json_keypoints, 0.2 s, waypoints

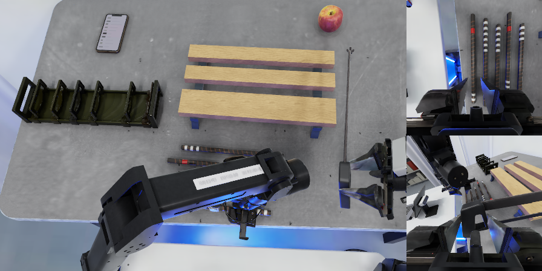R 207 -220 158, 8 86 -50, 94 -24 -25, 56. L 171 4 59, 4 29 -96, 100 -8 1, 31. Camera -16 0 863, 41 10 -91, 5 -99 -9
{"right": {"points": [196.8, -323.4, 217.7, 170.8, -211.0, 167.3, 242.5, -229.0, 148.0]}, "left": {"points": [166.7, -30.4, 174.4, 196.6, 1.7, 59.8, 145.8, 6.0, 59.1]}}

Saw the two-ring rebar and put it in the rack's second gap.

{"right": {"points": [198.3, -322.0, 224.0, 195.3, -211.3, 174.5, 228.8, -219.8, 166.3]}, "left": {"points": [166.2, -27.3, 171.9, 193.6, 9.1, 58.1, 143.5, 13.0, 58.4]}}
